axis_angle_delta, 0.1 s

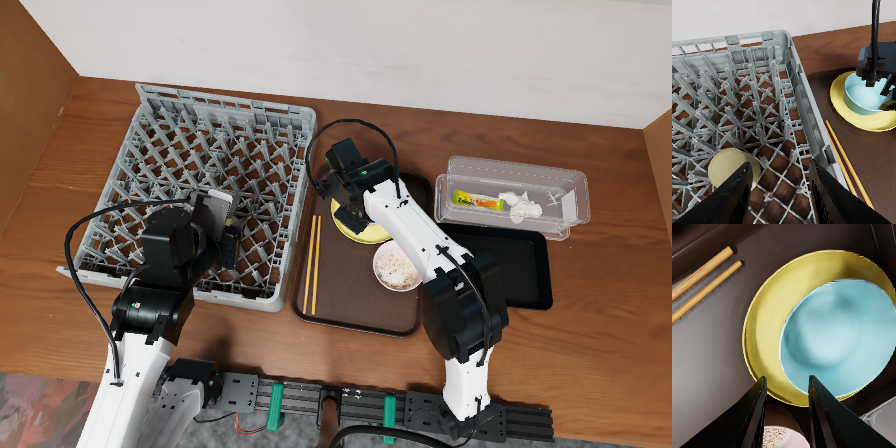R 386 -22 101, 20 1 -98, 82 -55 16, 28. L 293 210 231, 78 -19 -59, -24 -97 -1, 38. Camera 41 7 899, 37 2 -93, 10 -100 2

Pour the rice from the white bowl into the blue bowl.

right position: -1.2 -0.1 3.3; rotation: 0.45 -0.03 -0.89 10.6; gripper: 2.8
left position: 0.0 0.0 0.0; rotation: 0.12 0.99 0.08 0.1; gripper: 3.6
